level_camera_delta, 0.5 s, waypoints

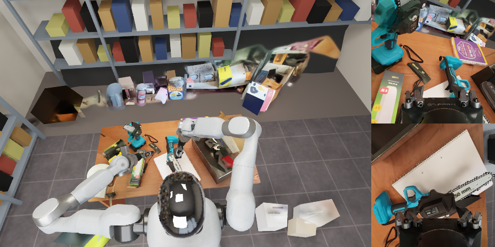R -68 1231 601, -26 96 -8, -12 -11 -99, 84. L -256 1216 598, 35 71 61, 91 -42 -3, 63. Camera 1393, -1 83 56, 100 1 0

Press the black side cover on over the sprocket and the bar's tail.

R471501499501479498475 L500500500500500500501
